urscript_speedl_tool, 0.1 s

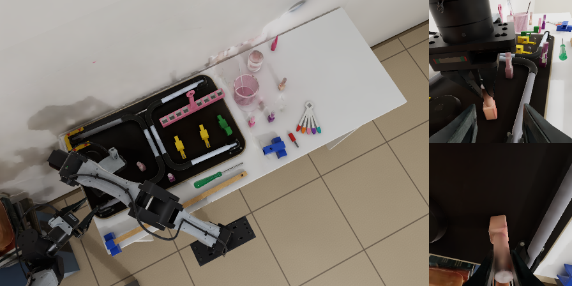R -357 1164 180, 2 100 -2, 72 -3 -70, 16. L -387 1124 103, 61 18 77, 77 10 -63, 44. Camera 1249, 0 97 26, 100 0 0

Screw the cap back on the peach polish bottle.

speedl(in_tool([0.000, 0.000, -0.010, 0.00, 0.00, 0.00]), a=5) # right
rq_move(167) # right
speedl(in_tool([0.000, 0.000, 0.000, 0.00, 0.00, 0.00]), a=5) # left
rq_move(141) # left
